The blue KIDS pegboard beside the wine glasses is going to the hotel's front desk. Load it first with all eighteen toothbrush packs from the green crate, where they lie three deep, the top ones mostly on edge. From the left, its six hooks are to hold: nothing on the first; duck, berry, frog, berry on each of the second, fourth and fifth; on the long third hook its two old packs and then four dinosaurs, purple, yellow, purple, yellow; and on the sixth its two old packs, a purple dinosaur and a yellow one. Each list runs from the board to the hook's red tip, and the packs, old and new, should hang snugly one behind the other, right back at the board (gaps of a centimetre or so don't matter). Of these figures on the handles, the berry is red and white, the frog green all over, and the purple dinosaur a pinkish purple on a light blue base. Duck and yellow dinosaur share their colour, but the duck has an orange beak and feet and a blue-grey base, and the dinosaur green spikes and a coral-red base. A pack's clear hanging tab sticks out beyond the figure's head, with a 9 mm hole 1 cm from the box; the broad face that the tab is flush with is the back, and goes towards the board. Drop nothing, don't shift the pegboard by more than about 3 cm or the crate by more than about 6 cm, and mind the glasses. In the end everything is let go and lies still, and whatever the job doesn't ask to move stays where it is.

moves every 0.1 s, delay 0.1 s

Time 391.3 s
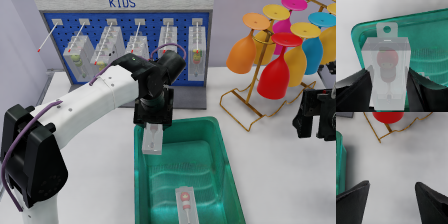C550 R575619350495553585600501505066 L481649372499590543599506490047

L462468525528508497490
L462466524531508495490
L467472520528506496490
L464474515528506495490
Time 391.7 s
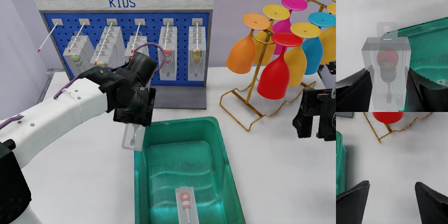C550 R575619350495553585600501505066 L468646373504582558598507483047

L466473514530506494490
L470477510528506494490
L468477506529506493490
L471475506531506492490
